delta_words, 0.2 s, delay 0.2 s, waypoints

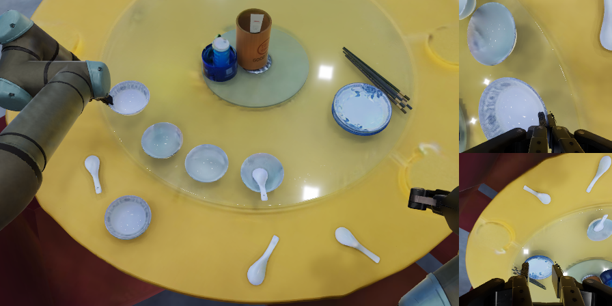R 320 582 235, 9 87 49, -98 0 18, 30. L -328 878 638, 38 92 9, -91 39 -17, 4. Camera 1003, 0 88 48, 100 0 0

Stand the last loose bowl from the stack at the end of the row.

R close 1 L right 2 down 39 near 3 tipaway 0 close 4
